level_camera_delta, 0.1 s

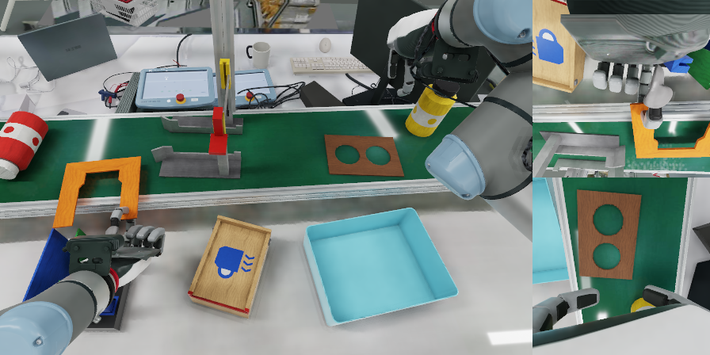R 306 423 550, 0 100 0, -7 0 100, 43, tips -27 89 210, -26 151 213, -33 93 138, -54 91 136, -77 93 132. L -274 618 320, -16 -9 98, 1 100 9, 3, tips 4 119 189, 7 137 191, 21 107 130, 41 110 127, 63 116 119. Camera 825, 4 83 56, 100 -5 0

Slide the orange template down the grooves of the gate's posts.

R500500500500500500505t500500500i500499500m500500500r500500500 L505500489500504504497m500500500l500500500
